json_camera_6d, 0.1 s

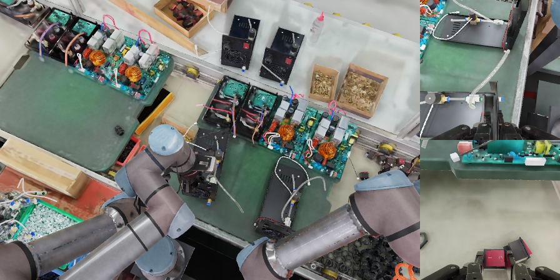R 617 170 1502, -51 11 85, 41 -84 35, 31. L -32 125 1201, 25 41 88, -21 91 -37, 9. Camera 1487, 0 -39 -92
{"right": {"position": [0.617, 0.170, 1.502], "rotation": [-0.755, -0.531, -0.385, 0.411, -0.841, 0.353], "gripper": 0.031}, "left": {"position": [-0.032, 0.125, 1.201], "rotation": [0.946, 0.088, -0.312, -0.206, 0.907, -0.369], "gripper": 0.009}}

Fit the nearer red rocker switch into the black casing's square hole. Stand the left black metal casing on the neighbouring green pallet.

{"right": {"position": [0.606, 0.168, 1.479], "rotation": [-0.833, -0.474, -0.286, 0.373, -0.862, 0.343], "gripper": 0.000}, "left": {"position": [-0.032, 0.125, 1.201], "rotation": [0.946, 0.089, -0.312, -0.206, 0.906, -0.368], "gripper": 0.000}}
